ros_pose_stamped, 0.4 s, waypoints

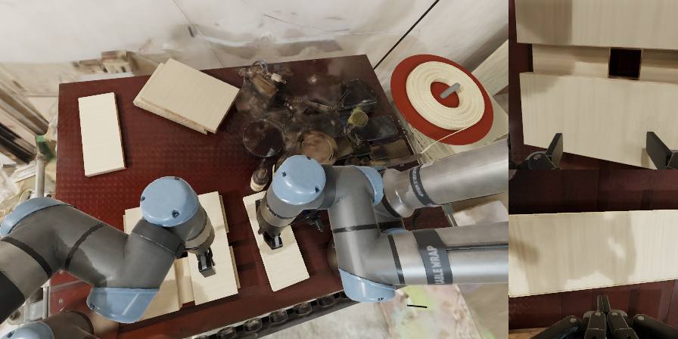R 127 -108 91, -16 10 -98, -99 -6 15, 1. L 118 42 90, -21 -8 -97, 98 5 -21, 86. Camera 88 0 747, 31 -18 -93, -23 -97 11
right_pose: {position: {x: 0.1270, y: -0.1078, z: 0.0911}, orientation: {x: 0.723, y: -0.685, z: -0.091, w: 0.020}}
right_gripper: {position: 0.0006}
left_pose: {position: {x: 0.1182, y: 0.0417, z: 0.0900}, orientation: {x: -0.681, y: -0.724, z: 0.101, w: 0.050}}
left_gripper: {position: 0.0863}

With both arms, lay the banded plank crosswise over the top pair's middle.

right_pose: {position: {x: 0.1244, y: -0.1891, z: 0.0857}, orientation: {x: 0.728, y: -0.677, z: -0.095, w: 0.054}}
right_gripper: {position: 0.0000}
left_pose: {position: {x: 0.1094, y: -0.0378, z: 0.0757}, orientation: {x: -0.678, y: -0.733, z: 0.049, w: -0.003}}
left_gripper: {position: 0.0871}
